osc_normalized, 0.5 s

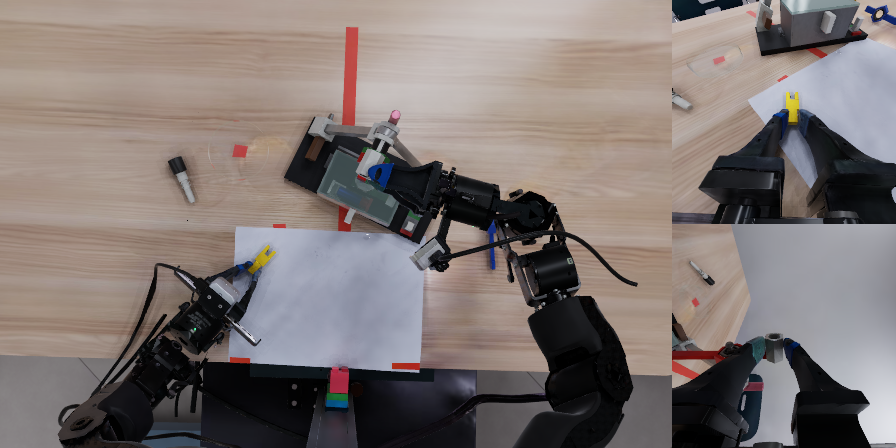R 352 -21 253, 23 97 0, 0 0 100, 22. L 230 148 13, 71 -57 -41, -63 -78 -2, 11. Camera 222 20 1209, 7 0 -100, 4 -100 0

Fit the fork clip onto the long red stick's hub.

[0.000, 0.000, 0.000, 0.000, 0.000, 0.000, 1.00, 0.095, -0.093, 0.249, 0.168, -0.302, -0.317, 1.00]
